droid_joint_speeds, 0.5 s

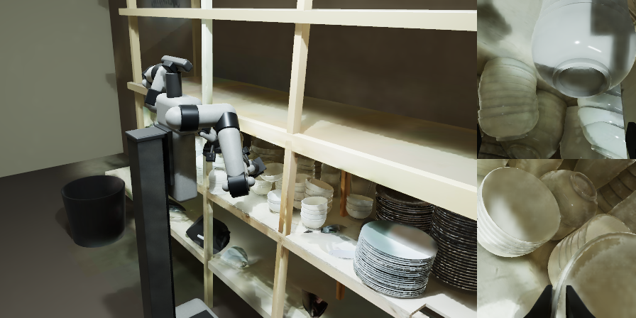R joints 4 43 -48 -133 -21 38 3, 412 -4 176, 78 41 -47, 62 -53 58, 8. L joints -67 71 -104 -129 -57 26 -52, 331 213 196, 40 18 -90, -61 78 -11, 88. Camera -761 -1414 906, 56 75 -34, 80 -60 0

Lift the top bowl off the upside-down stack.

[0.03, 0.04, 0.24, -0.06, 0.09, -0.04, 0.03, 1.00, 0.02, -0.07, -0.06, 0.07, -0.14, 0.08, -0.04, 0.02]
